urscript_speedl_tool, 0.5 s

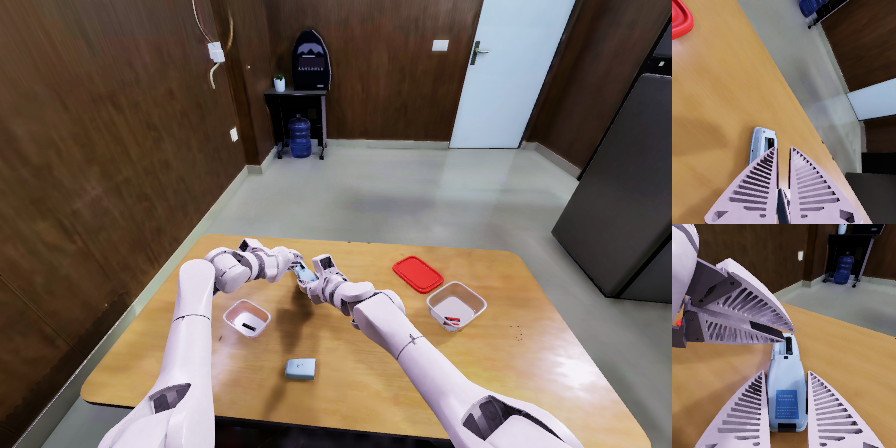R -92 659 614, -43 54 72, 86 0 51, 51. L -129 621 661, 34 60 72, 57 -74 35, 15. Base. Camera 680, 0 58 81, 100 1 0

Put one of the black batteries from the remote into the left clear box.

speedl(in_tool([0.000, 0.000, 0.000, 0.00, 0.00, 0.00]), a=5) # right
rq_move(229) # right
speedl(in_tool([-0.005, -0.011, 0.011, 0.51, 0.00, 0.25]), a=5) # left
rq_move(216) # left
set_base([0.000, 0.000, 0.000])
